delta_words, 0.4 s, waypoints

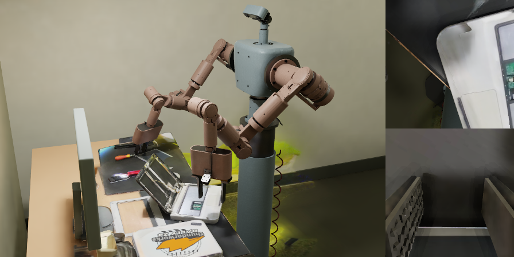R -270 853 2005, -34 88 33, 71 2 70, 37. L 69 756 1355, 4 100 -1, -89 4 46, 82. Camera 873, 0 34 94, 100 0 0

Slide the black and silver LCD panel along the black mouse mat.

R right 5 near 6 ccw 1 close 1 L right 0
